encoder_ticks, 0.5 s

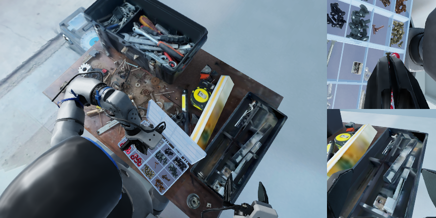R joints 5 -20 -56 -35 15 53 71, 228 -277 142, 89 36 -27, 36 -93 -4, 82. L joints -66 55 -50 -37 -96 78 -9, 122 16 74, -30 -52 -80, -93 -1 36, 2. Camera 116 -68 680, 26 19 -95, 60 -80 0
2100,1816,1406,1654,2215,2649,2859,82,1295,2677,1477,1626,956,2933,1950,2

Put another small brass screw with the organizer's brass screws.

2100,1816,1406,1654,2215,2649,2859,82,1270,2504,1340,1720,974,2900,1972,0
